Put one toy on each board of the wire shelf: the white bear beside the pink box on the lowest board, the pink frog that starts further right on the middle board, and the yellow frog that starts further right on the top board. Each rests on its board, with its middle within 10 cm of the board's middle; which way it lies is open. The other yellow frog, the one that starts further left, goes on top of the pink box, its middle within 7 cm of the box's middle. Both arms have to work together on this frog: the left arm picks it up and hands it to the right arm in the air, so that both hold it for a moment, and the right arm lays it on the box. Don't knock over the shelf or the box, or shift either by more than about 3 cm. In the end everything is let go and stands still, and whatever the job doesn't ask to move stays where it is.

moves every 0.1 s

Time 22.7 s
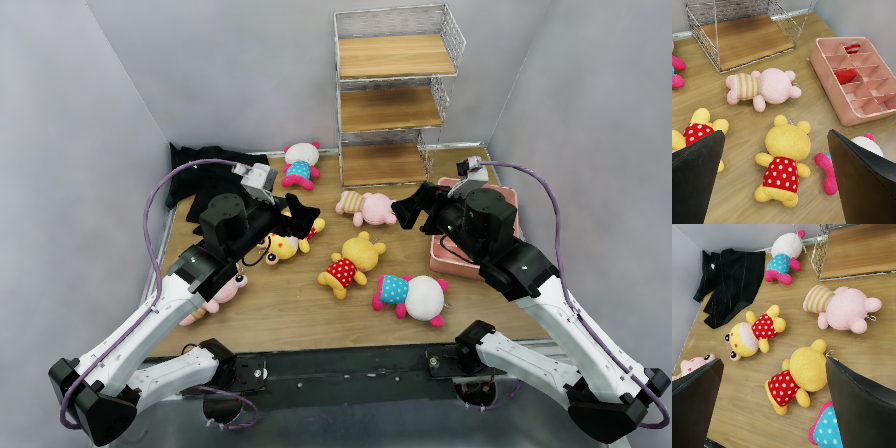C556 R535654365457522588584545529083 L478657368558513581580473447082

R500513508500497496500
R499526516499495492500
R499525515499494492500
R496526519501491491500
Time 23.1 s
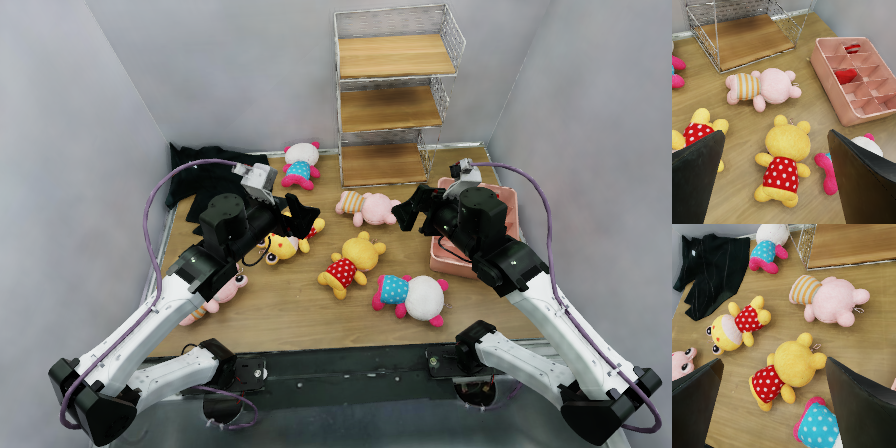C556 R536663369458530586587541528083 L478657368558513581580473447082

R494523520503489491500
R495525523504487490500
R497528525504487489500
R496529526504485489500
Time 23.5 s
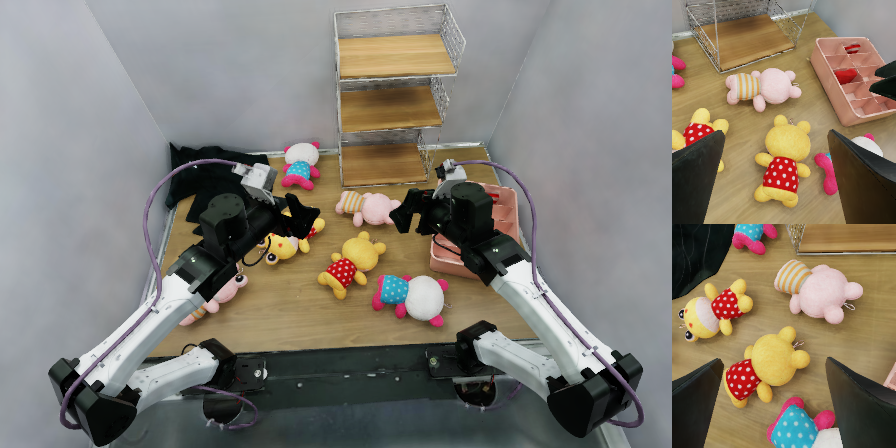C556 R537675375455537581588532534083 L478657368558513581580473447082

R496528525505484490500
R496527525506484490495
R497525524507484490495
R497524524508484490500
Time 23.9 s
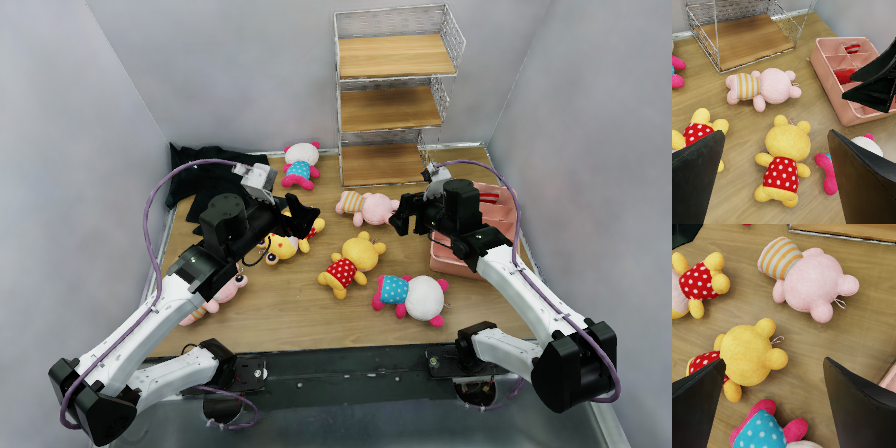C556 R537688382451545574587524543079 L478657368558513581580473447082

R499526525507484490494
R500528526507484490494
R501528526507483490500
R502529525507483490494
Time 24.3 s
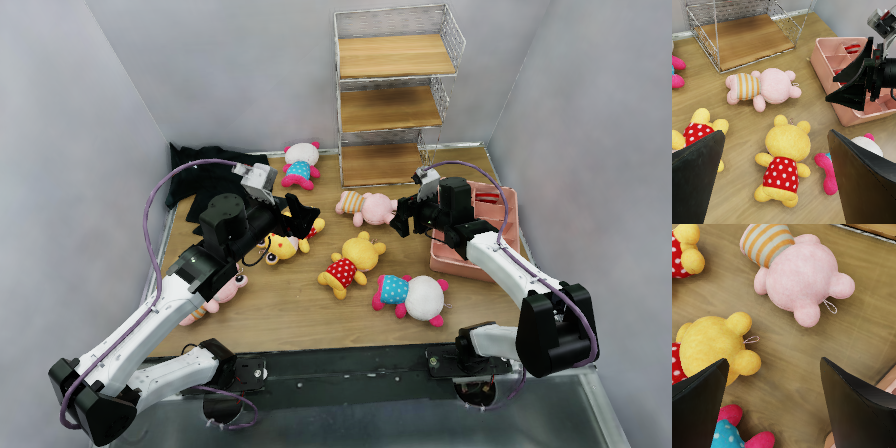C556 R539701389447551568583516553073 L478657368558513581580473447082

R502527523508483491494
R501524521508485492500
R500516518508487494500
R499512515507488495495
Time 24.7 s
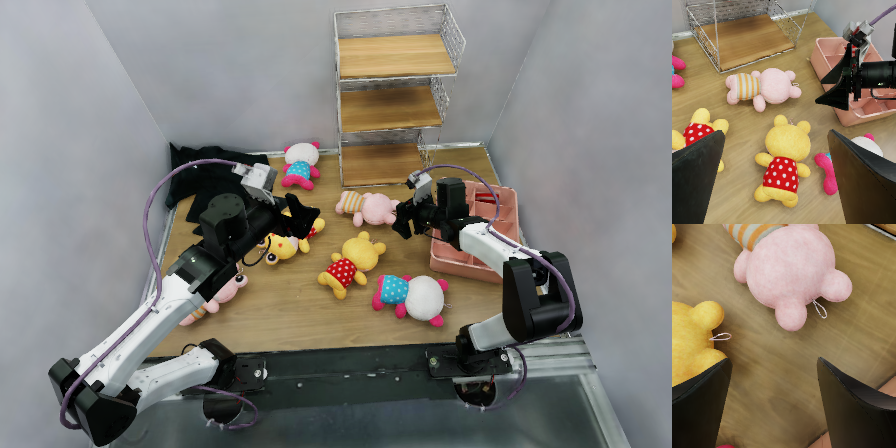C556 R541712394444555562578509562068 L478657368558513581580473447082

R499508513507490496495
R499506513506491497500
R499502513506492498500
R498500512506493498500
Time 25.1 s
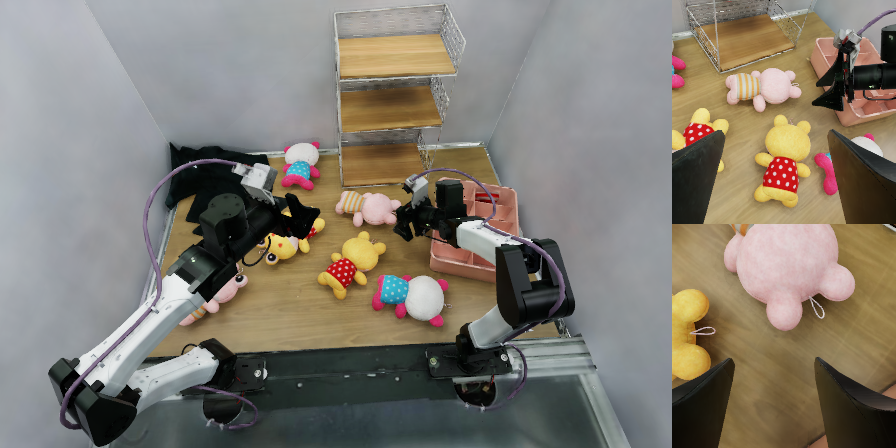C556 R541717395443557559574506567064 L478657368558513581580473447082

R498497512506494499500
R497495513507494499500
R498495513506494499500
R498495513506495499500
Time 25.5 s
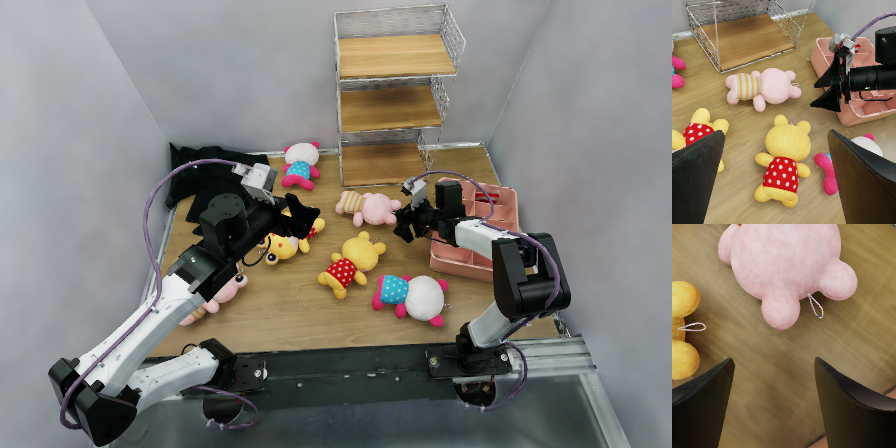C556 R542720396442558557572504569064 L478657368558513581580473447082

R498492513506495500500
R496488513506496501500
R496485512506497502500
R496484512506497502500
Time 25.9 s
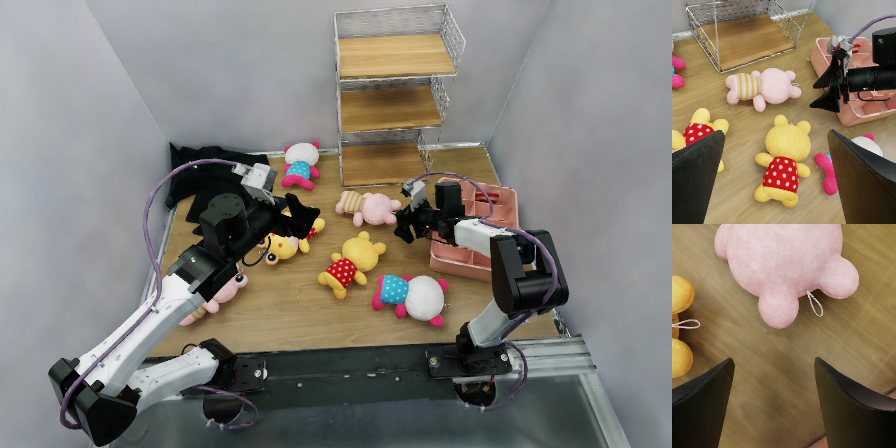C556 R542722396442559556571503570064 L478657368558513581580473447082

R496485511506497502500
R496485511506497502500
R496487510505498501500
R497492506503499501500
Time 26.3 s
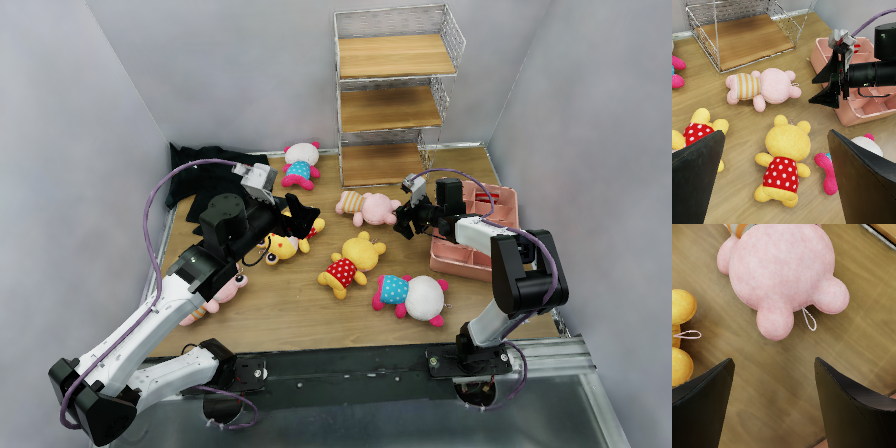C556 R541718399440555558570501572064 L478657368558513581580473447082

R499497502
hold
R500502499
R500502499
R500502499
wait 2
R494512506
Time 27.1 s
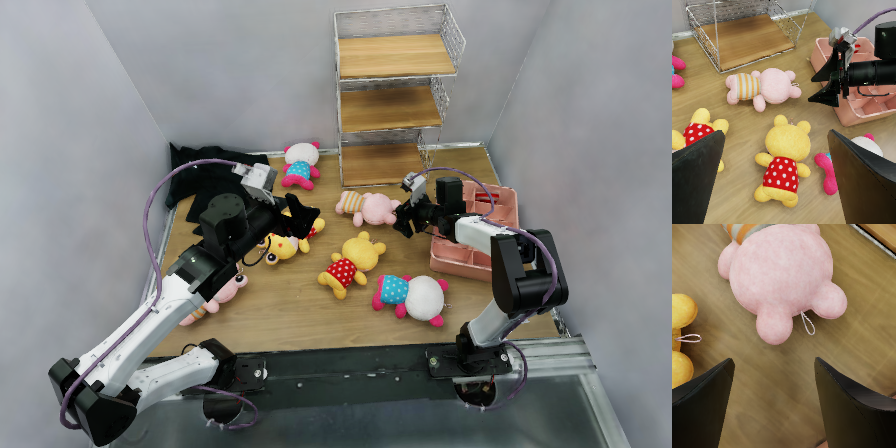C556 R541718400439554558569501572064 L478657368558513581580473447082

R487523513
R482529519
R478527522
R480513524503502500500
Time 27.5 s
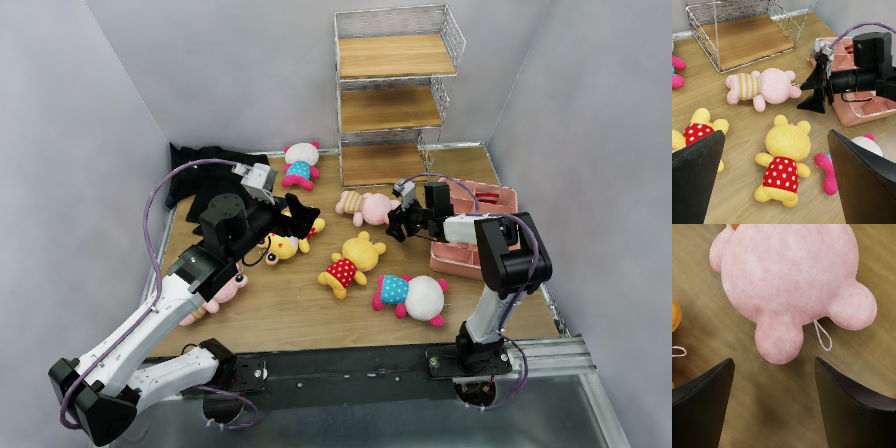C556 R536729402438557554568504573064 L478657368558513581580473447082

R484503525505503500500
R490498519505503500500
R495496512504503500500
R498497507502503500500
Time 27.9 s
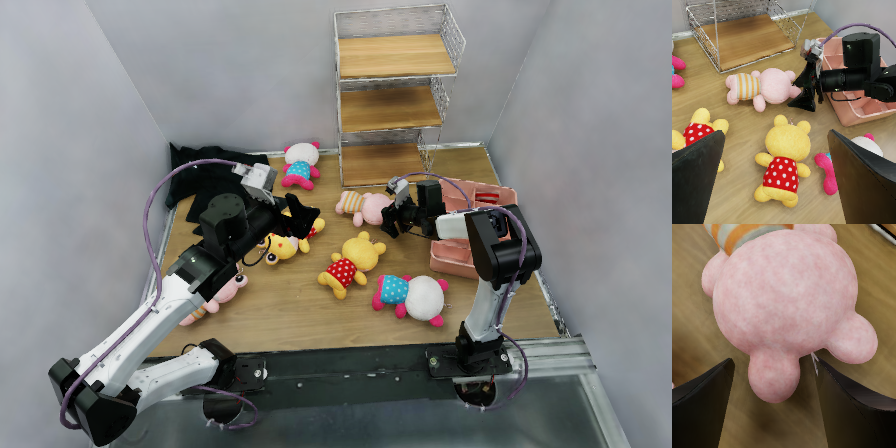C556 R533730407438555556568501573064 L478657368558513581580473447082

R499497505
R499498503
R499498503
R499499503501502500460
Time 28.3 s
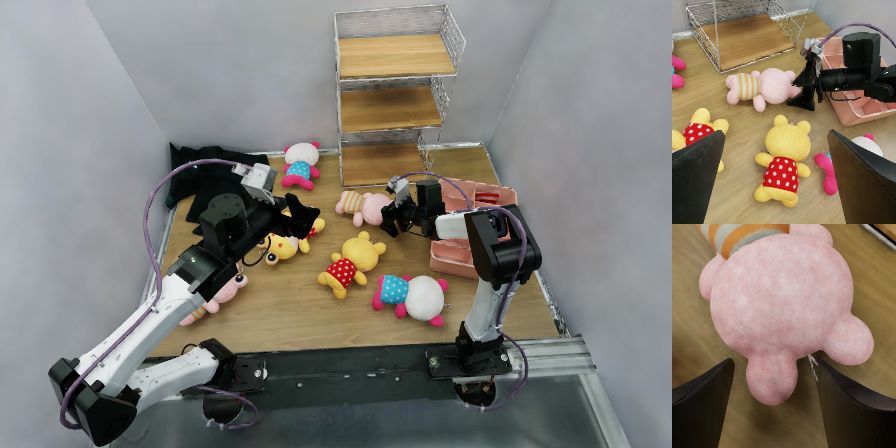C556 R533729407439555558569501572059 L478657368558513581580473447082

R499499502501501500460
R500499501500500500460
R500499500500500500467
R500499500500500500468
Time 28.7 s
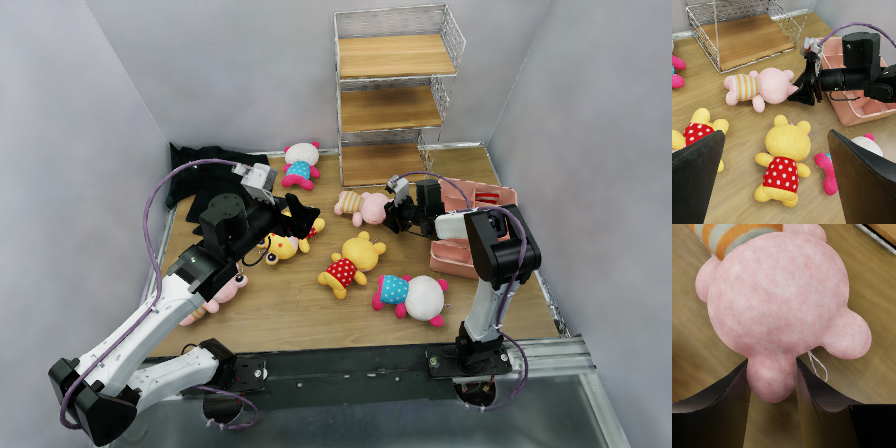C556 R533729408440554558570501571032 L478657368558513581580473447082

R499500500500500500468
R500500500500499500469
R500491500
R500482500
R501470497501501500490
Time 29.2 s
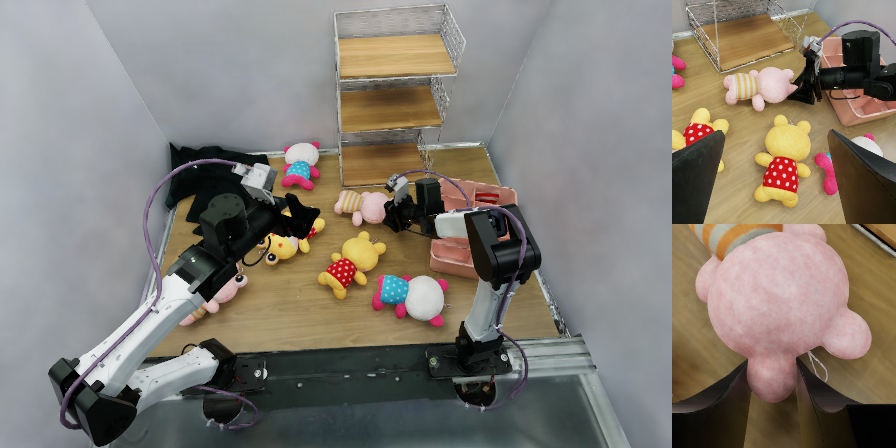C556 R533728408440555558570501571032 L478657368558513581580473447082

R503458494502502500490
R506446489503504501490
R507440486504506501490
R506457488502505501490
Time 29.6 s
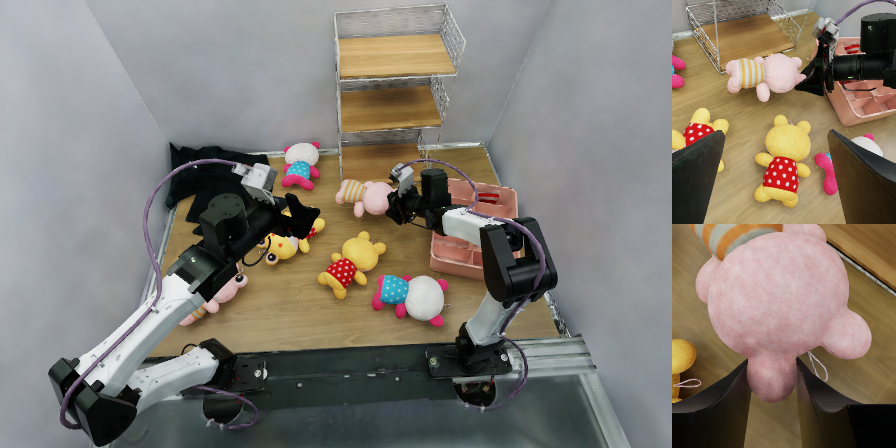C556 R534713407442552563572498569032 L478657368558513581580473447082

R504478490500503500490
R503496493
R502505494496501499490
R501503495
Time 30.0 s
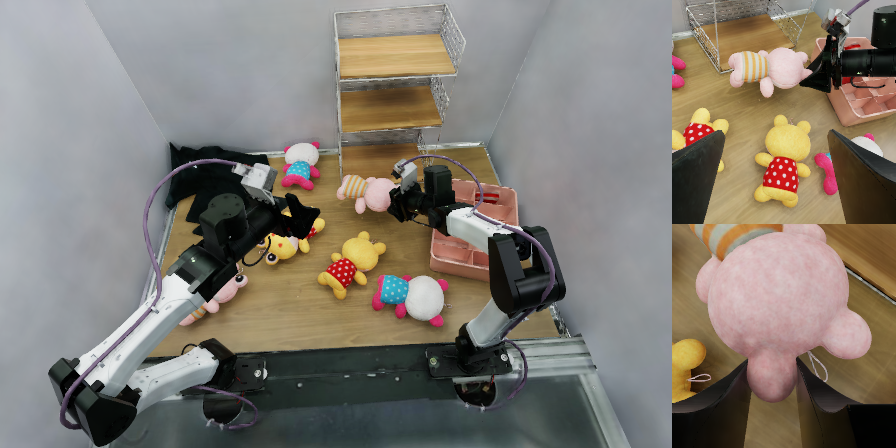C556 R535710405443552564574498568032 L478657368558513581580473447082

R501501496
R500500497
R500498499
R500498499
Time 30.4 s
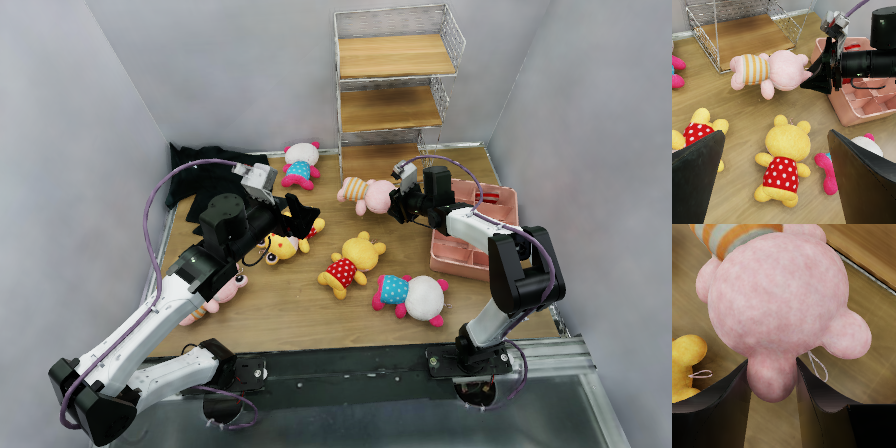C556 R535711405443553563574499567032 L478657368558513581580473447082

R500497500
R500497500
R500497500
R500497500
R500497500
hold
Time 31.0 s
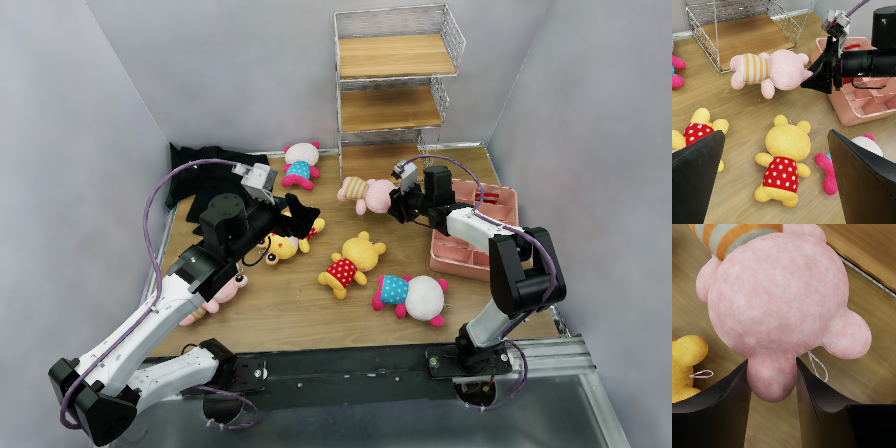C556 R535710405443553563574499567032 L478657368558513581580473447082

hold
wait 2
R504484498502502501490
R509468495504503502490
R514447493506504504490
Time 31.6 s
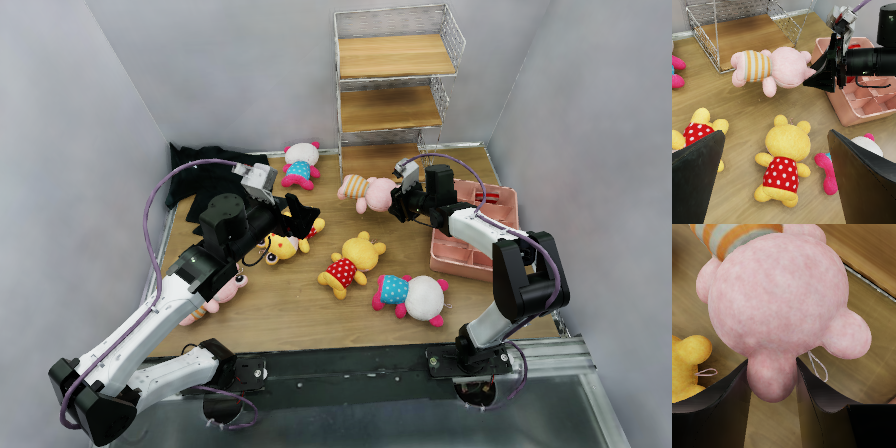C556 R535705403443551565574498567032 L478657368558513581580473447082

R518433492508505506490
R520427495508505507490
R520429495506505508490
R516436508504506508490
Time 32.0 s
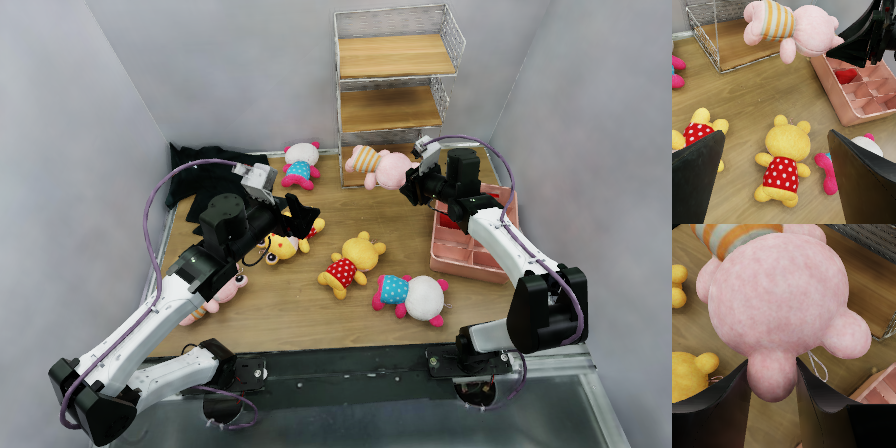C556 R541681403445538574579495561032 L478657368558513581580473447082

R512444521503508507490
R508461533501510505490
R507477540499512504490
R508491544496513503490
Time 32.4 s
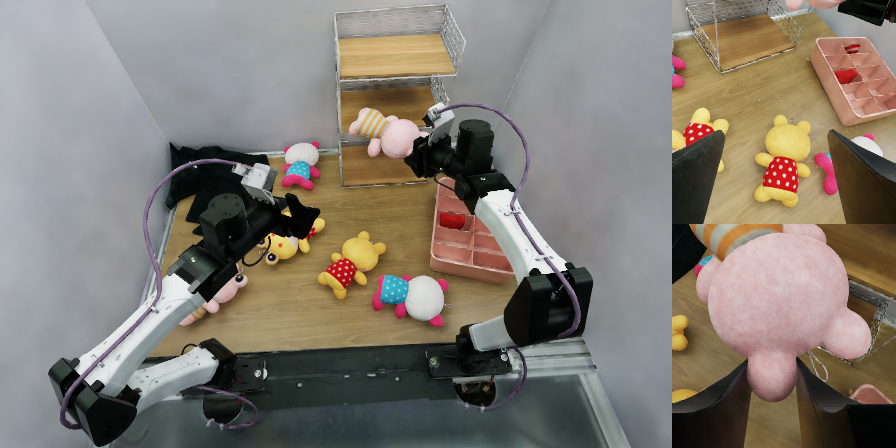C556 R542663412448529581583496555032 L478657368558513581580473447082

R509501534495511502490
R506500536497511501490
R503498538499512501490
R501495548501513502490
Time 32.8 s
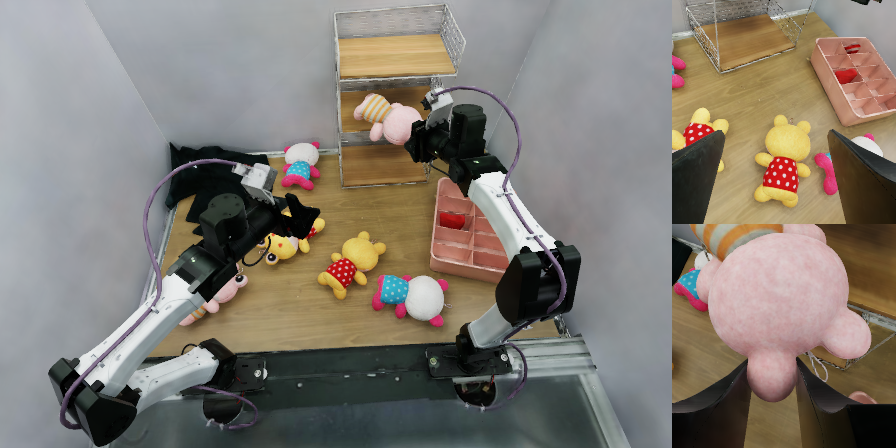C556 R543661422456530585588498547032 L478657368558513581580473447082

R502499539500511501490
R503503541501511502490
R503502542502512502490
R501499546504512502490
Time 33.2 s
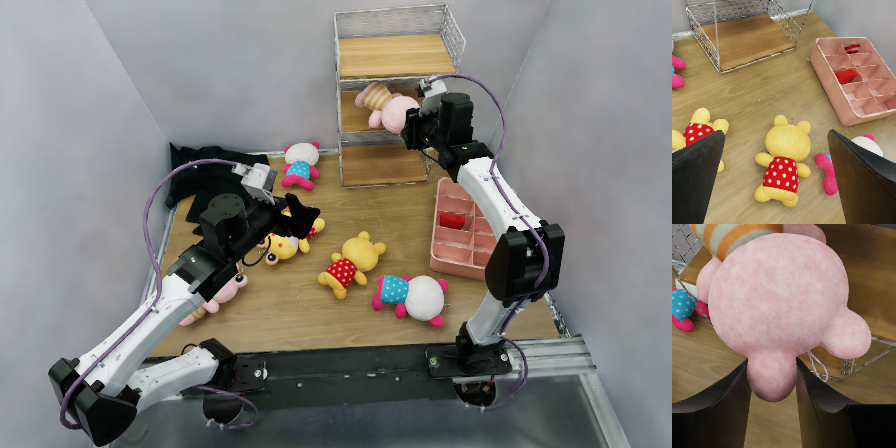C556 R542662433464530588592499538032 L478657368558513581580473447082

R500500539504510502490
R501504534504509502490
R502504529504508502490
R502502529505507502490
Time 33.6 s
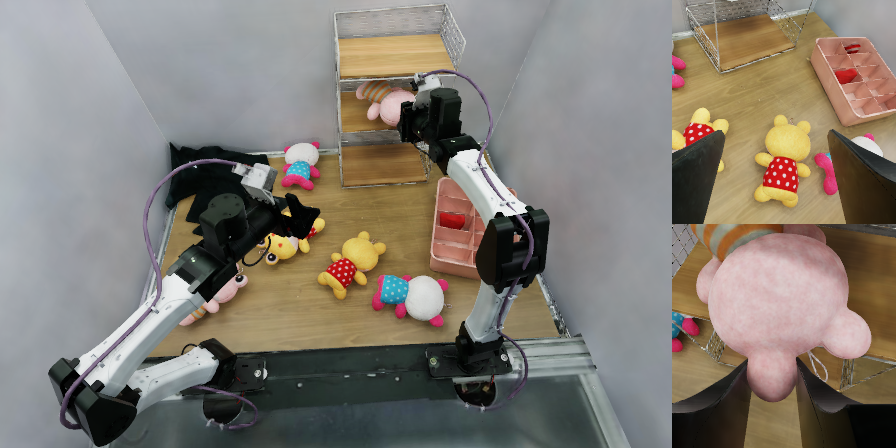C556 R541664441469529591595500532032 L478657368558513581580473447082

R501503526504506501490
R501503522504505501490
R501503518504504501490
R501503516504504501490
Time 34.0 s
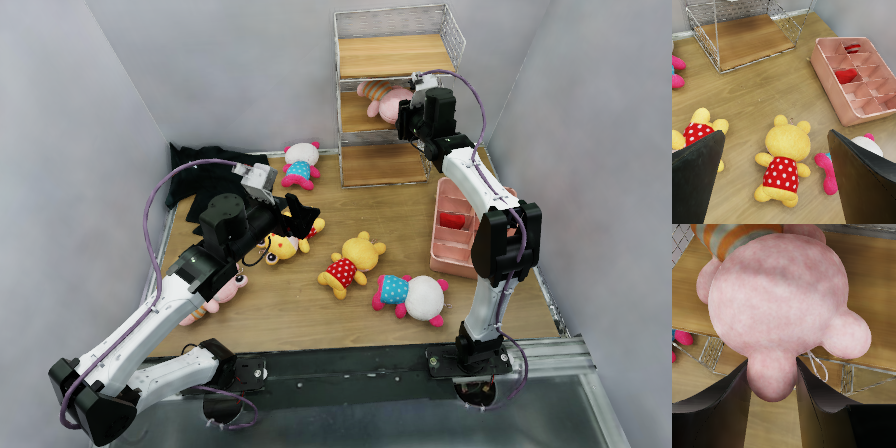C556 R541665445472528592596500529032 L478657368558513581580473447082

R501504516504503501490
R500507516503503501490
R500510516502503500490
R500509514502502500490
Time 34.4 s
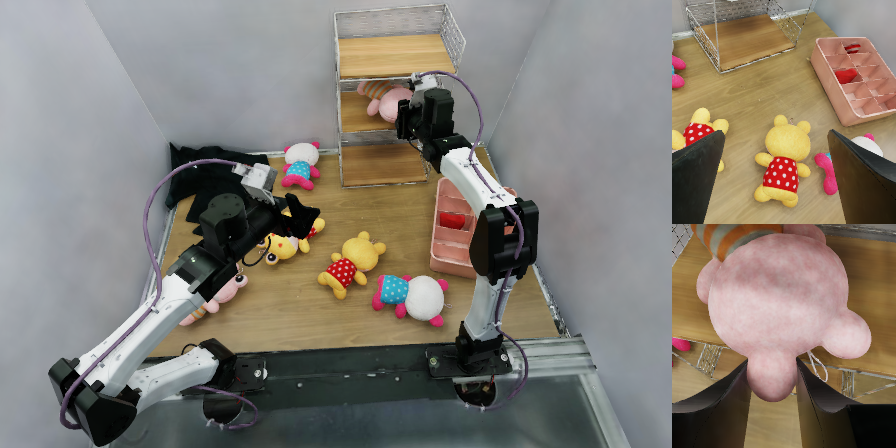C556 R541667447473527593596501527032 L478657368558513581580473447082

R500506511
R501502510503502500490
R501501509503502500490
R501502509
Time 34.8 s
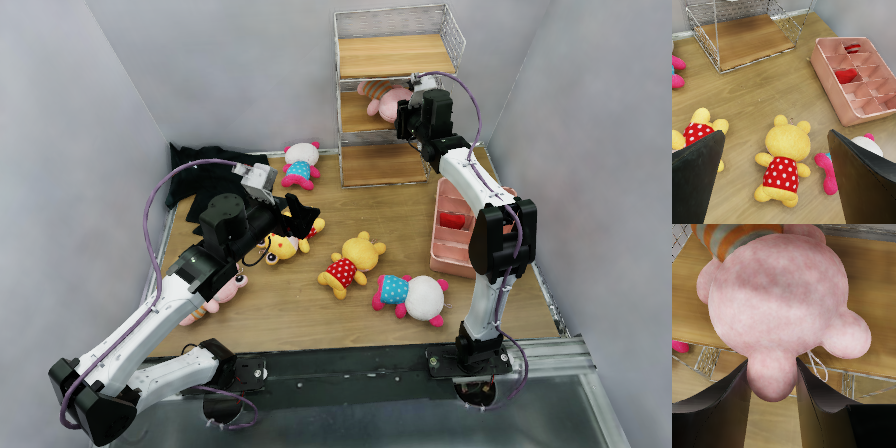C556 R541667447474526593596500527032 L478657368558513581580473447082

R500503508502501500529
R500503507501501500529
R500503505500501500527
R501503502
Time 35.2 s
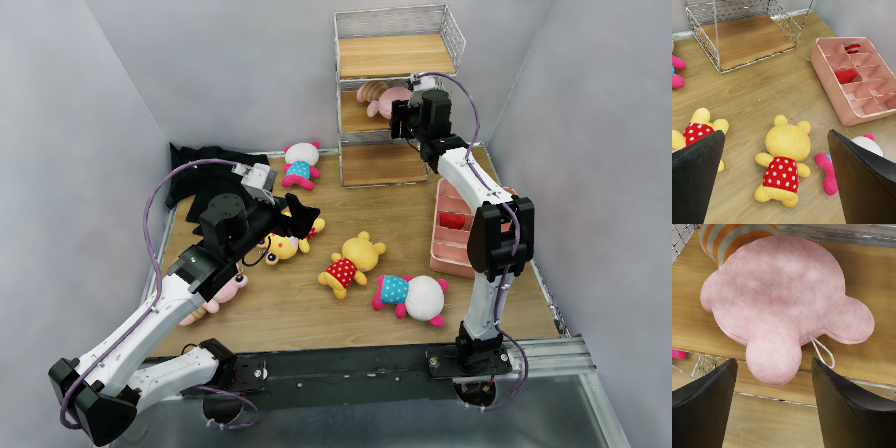C556 R541667449475524594597500526059 L478657368558513581580473447082

R500502501
hold
R500502499
R500504499
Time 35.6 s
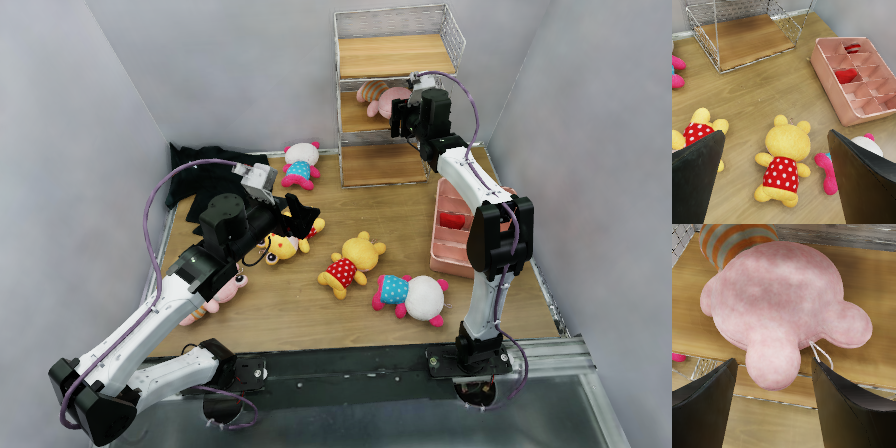C556 R541667450475524594597500526059 L478657368558513581580473447082

R500504498
R500504498
R500505498
R500504499
R500503499
R500502499
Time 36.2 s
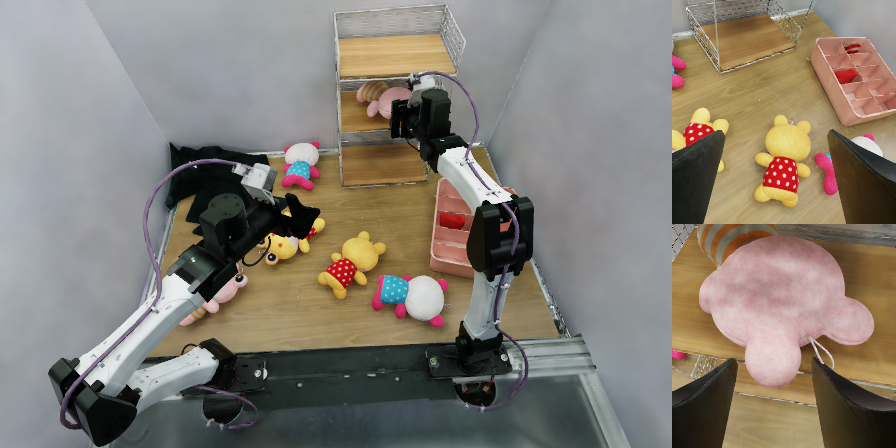C556 R541667449475525594597500526059 L478657368558513581580473447082

hold
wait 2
R503496486
R506492472
R507491469
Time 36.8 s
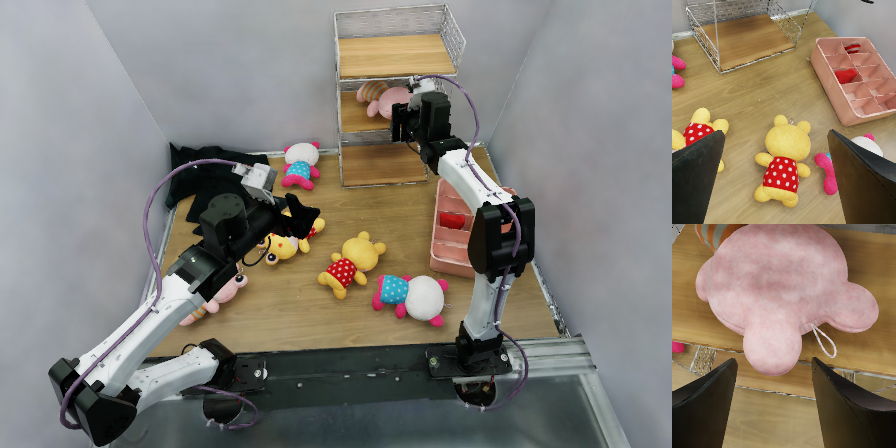C556 R542670446475528593597500526059 L478657368558513581580473447082

R503489460499498497500
R498489457498496493500
R494501453495494490500
R493512451491493487500
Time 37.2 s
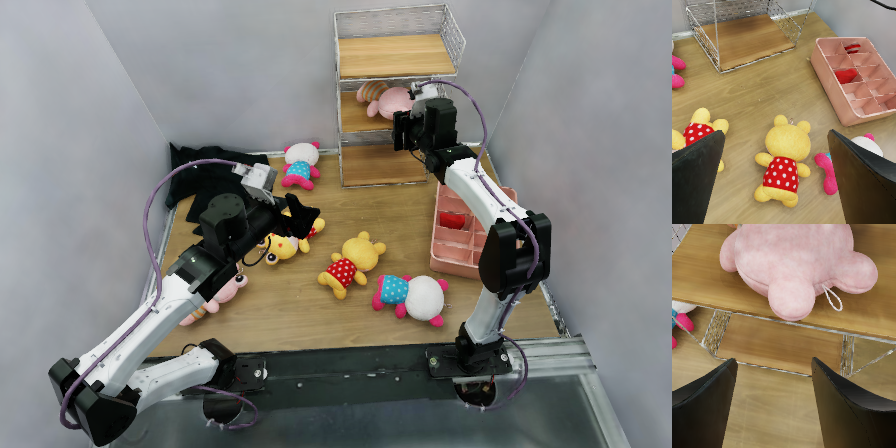C556 R541667435473530591596497529059 L478657368558513581580473447082

R494519451490492484500
R498521456489493484500
R499524454489492483506
R500523453489492483506
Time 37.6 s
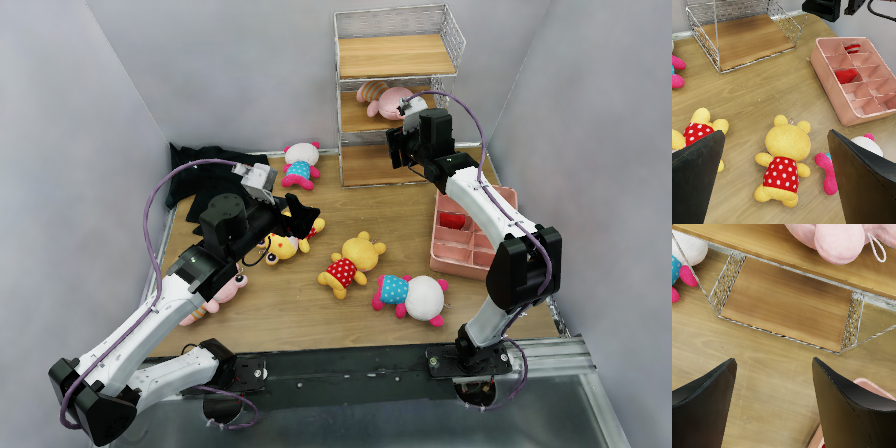C556 R538672423470542586592488537062 L478657368558513581580473447082

R502523455490492484505
R501522454490491484507
R501523454490491484507
R501524455490491484505
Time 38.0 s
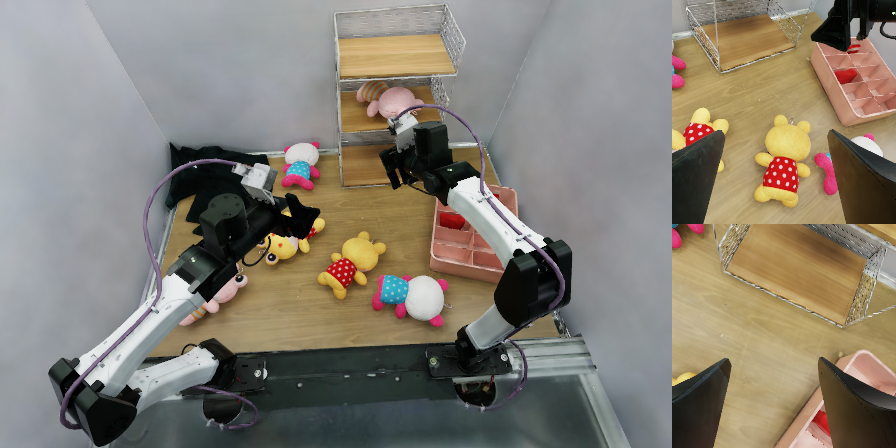C556 R537676412470552580587481545070 L478657368558513581580473447082

R500526454489490484506
R500527453488490484506
R501527455489491485505
R500528453488491485507
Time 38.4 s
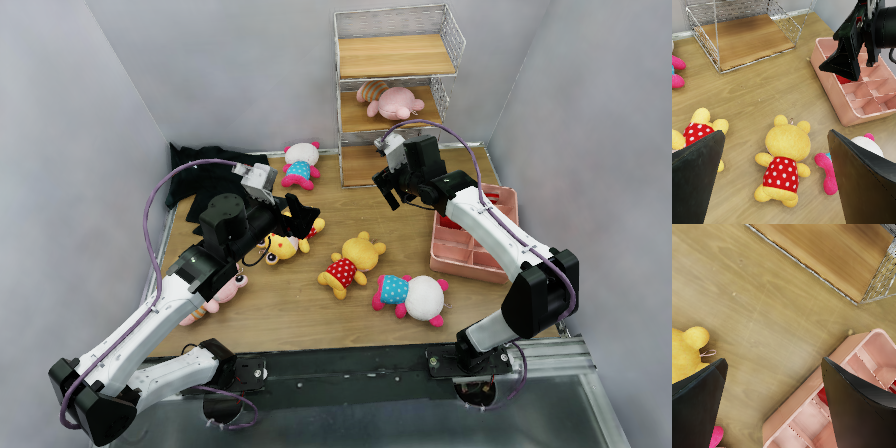C556 R534683398470564570578475557076 L478657368558513581580473447082

R500528452488490485507
R501526455488491485505
R501527454488491484500
R502528453488491484500
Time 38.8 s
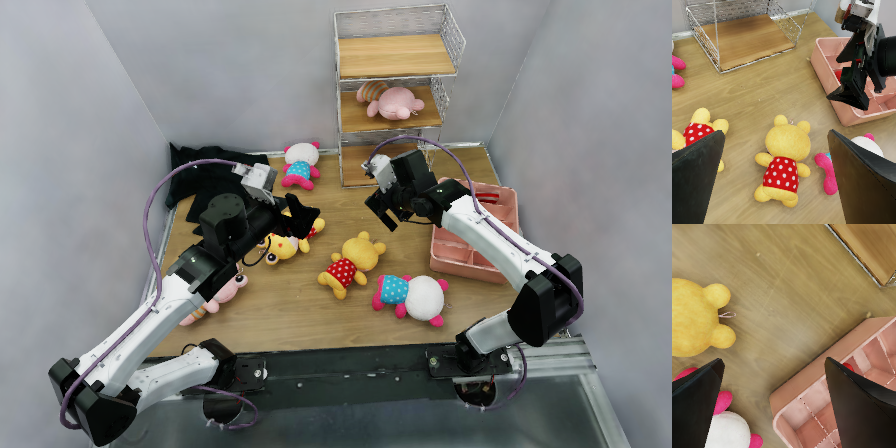C556 R532689386471574560568472567081 L478657368558513581580473447082

R503528454488492484500
R504528453488492484500
R504527453488492483500
R505525456489492484500
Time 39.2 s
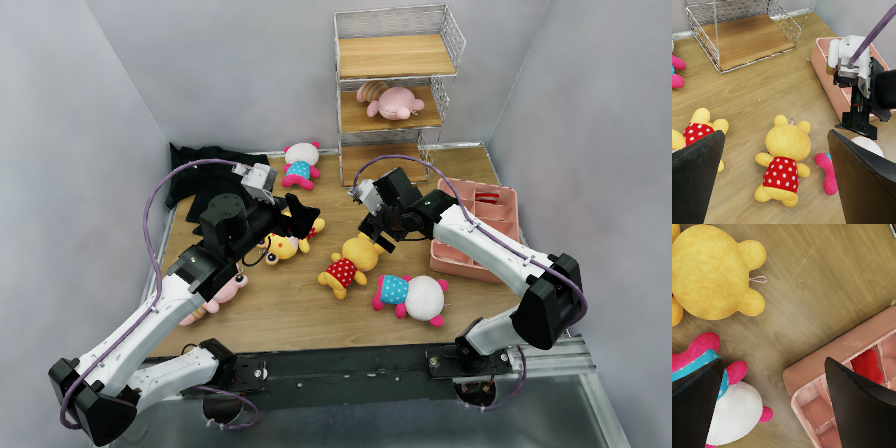C556 R529695375476582551559470575081 L478657368558513581580473447082

R506527455489492483500
R507528455489493482500
R508528459489494483500
R508530459489494482500
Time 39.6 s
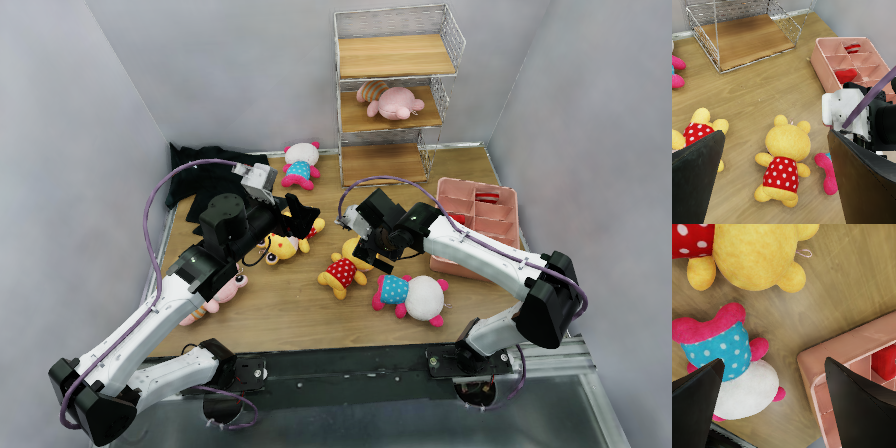C556 R527701362482589541544470584081 L478657368558513581580473447082

R510533463489495482500
R510533464489495482500
R512526472491497485500
R512521477493499487500
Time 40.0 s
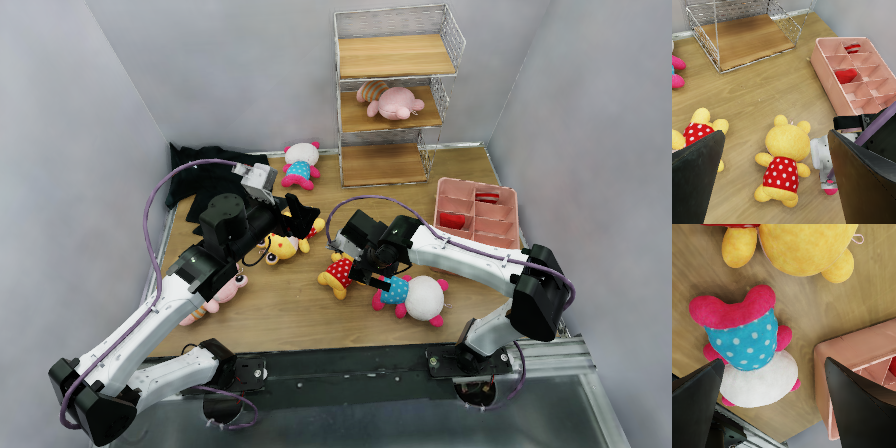C556 R525708353491594533534471589081 L478657368558513581580473447082

R513519480494499488500
R513520481494499489500
R513519482494499489500
R514517484495499490500
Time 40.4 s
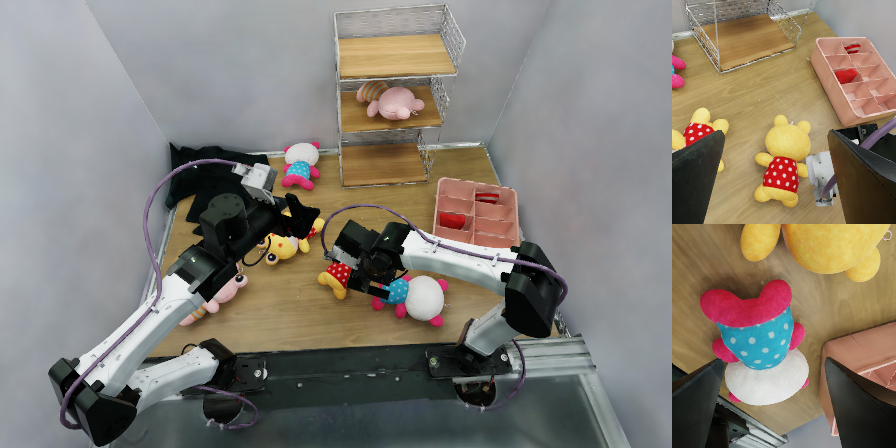C556 R525712350495595530531473591081 L478657368558513581580473447082

R513514485496499491500
R514514486496499491500
R514514487496500491500
R514514487496500490500
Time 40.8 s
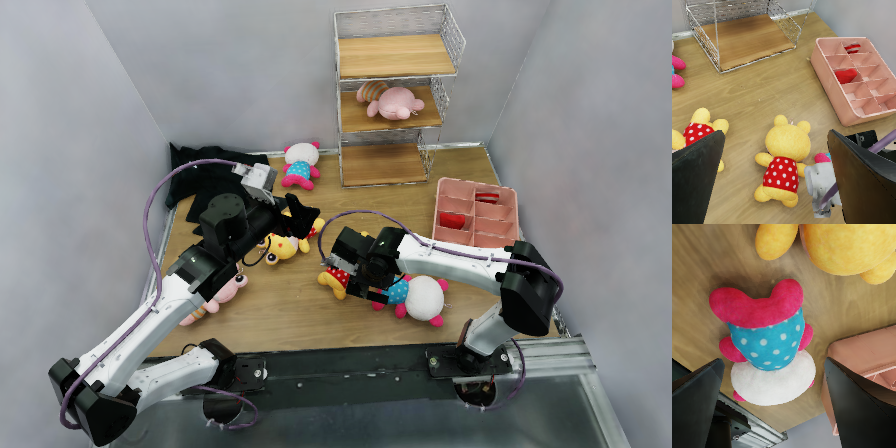C556 R524714347497596529528473592081 L478657368558513581580473447082

R514512488496500491500
R515510490497500492500
R516507492497501493500
R516507493498501493500
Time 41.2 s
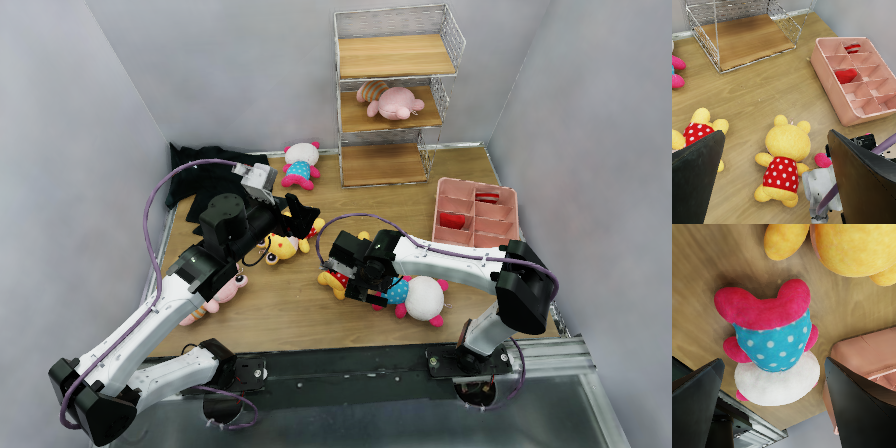C556 R524715346499596528527474592081 L478657368558513581580473447082

R516506493498501493500
R516506494498500493500
R514505494498500494500
R509503496498500496500
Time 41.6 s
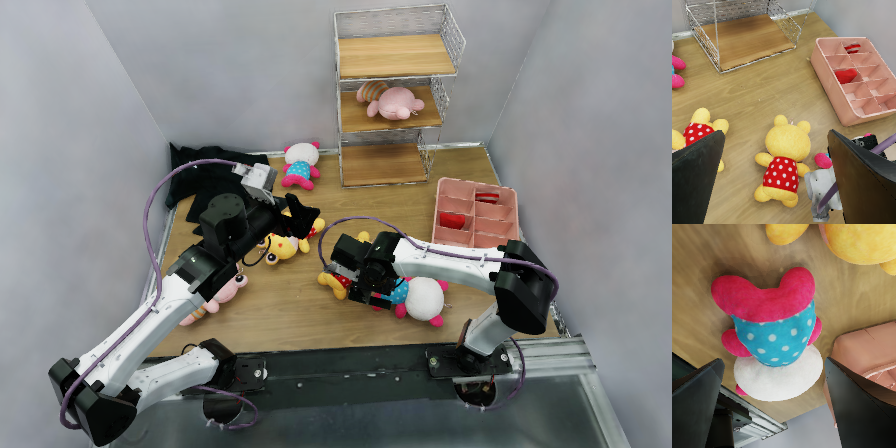C556 R527716345503596526527474593081 L478657368558513581580473447082

R505501499
hold
hold
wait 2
R503514503
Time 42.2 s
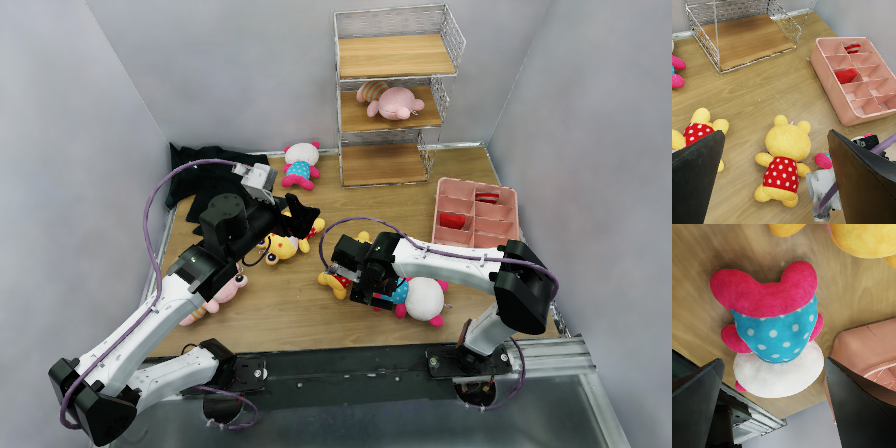C556 R528717344505597526526474593081 L478657368558513581580473447082

R507527506501500501500
R507536508
R503536512503499503500
R494529515504499505500
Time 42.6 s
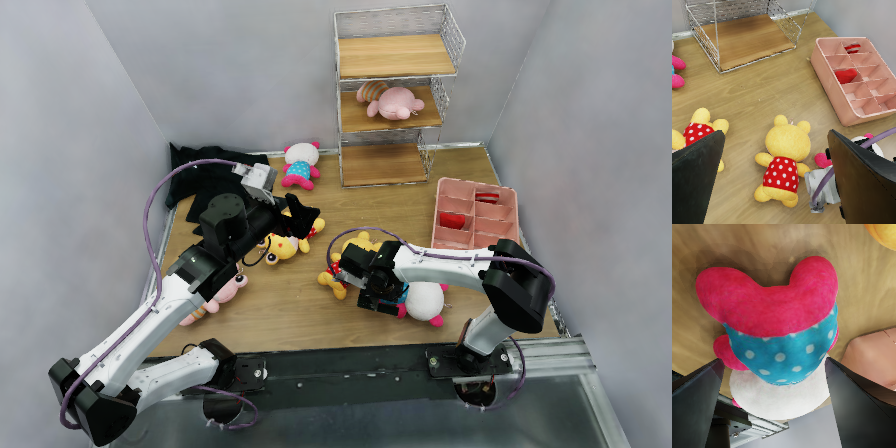C556 R534727344508597525526474593081 L478657368558513581580473447082

R491524516504498505500
R489515512503499505500
R490510509502499505500
R492506505501499504500
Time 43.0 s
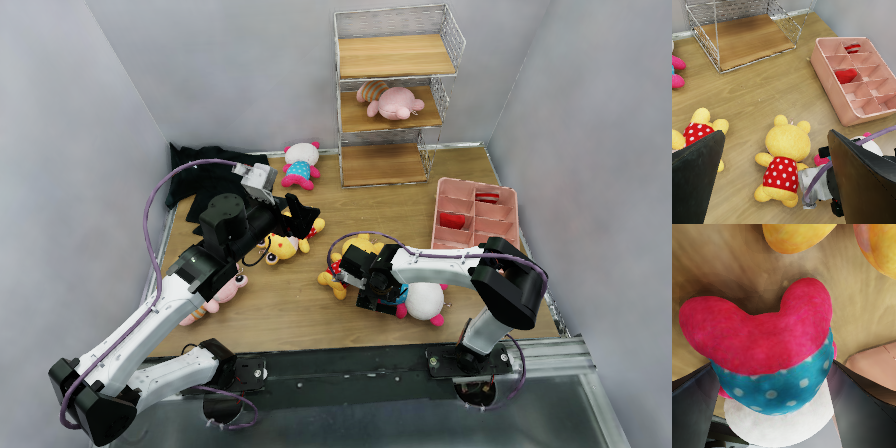C556 R533731347507596527526472593082 L478657368558513581580473447082

R493502504501499504500
R494501504501499503500
R494501503501499503500
R494501503501499503460
